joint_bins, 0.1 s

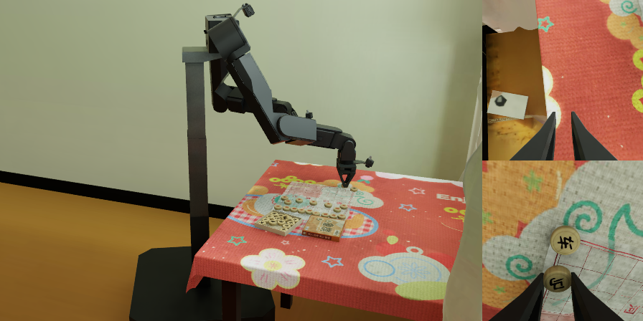R joints -30 11 35 -52 -34 -28 71, 581 -194 31, 2 -1 -100, -17 -99 1, 27. L joints 4 -23 -35 98 21 2 -54, 475 108 112, 47 -31 -83, -54 -84 0, 16. Torso joints 0. Base. Camera -37 -1969 797, 11 93 -34, 99 -11 0

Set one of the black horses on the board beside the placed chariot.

125 127 128 134 127 130 125 57 128 128 128 128 128 128 128 41 128 128 128 128
